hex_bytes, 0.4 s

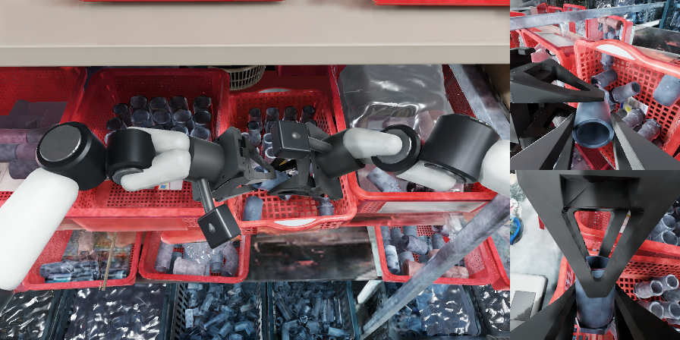R 32 454 306, -76 65 5, -10 -19 98, 33. L 13 440 301, 75 63 20, -64 77 0, 33. Camera 600, 0 81 58, 100 -1 0

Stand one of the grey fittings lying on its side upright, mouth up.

7F980E7EF7F67FE80271B7FF80380181C7FF7FBFFF
